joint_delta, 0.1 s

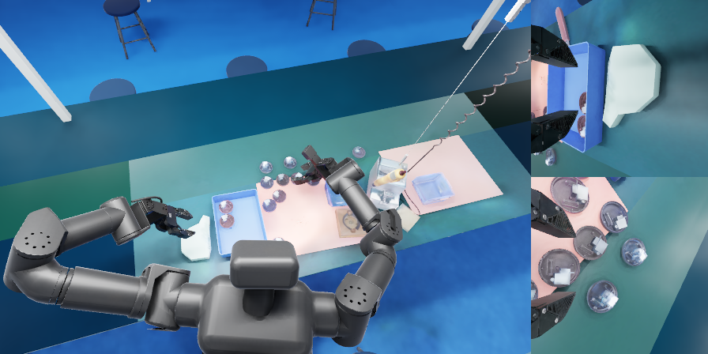R joints -63 -34 64 -69 -34 41 39, 637 -129 67, 32 52 -79, 85 -52 1, 74. L joints -5 124 -29 -135 -114 -9 27, 306 286 164, 17 -47 -86, 94 35 0, 61. Camera -90 -11 1272, 50 2 -87, 8 -100 2

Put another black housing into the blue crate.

R517509503522507473495501 L500500500500500500500499
